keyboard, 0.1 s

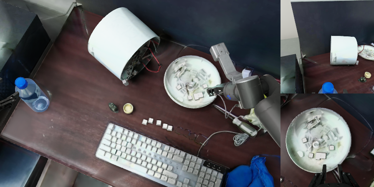R 255 983 385, -12 92 38, 95 0 30, 25. L -394 843 329, 57 40 72, 78 0 -62, 65. Camera 1089, 0 94 35, 100 0 0

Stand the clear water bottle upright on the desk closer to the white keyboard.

L> f2 w1
